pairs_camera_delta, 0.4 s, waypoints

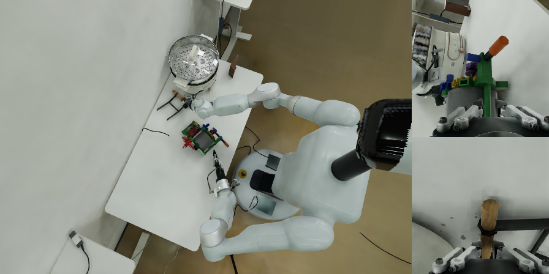R -159 -253 1420, -50 -34 80, -70 70 -14, 17. L 51 91 1290, -20 -82 53, 26 48 84, 18. Camera 1336, 0 -23 -97

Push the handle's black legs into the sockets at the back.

R: position x=+56 y=+48 z=-138 rotation rx=-18.2 ry=+1.8 rz=+2.1 grip=-17 | L: position x=+19 y=+10 z=-27 rotation rx=+3.7 ry=+21.2 rz=-14.9 grip=+4
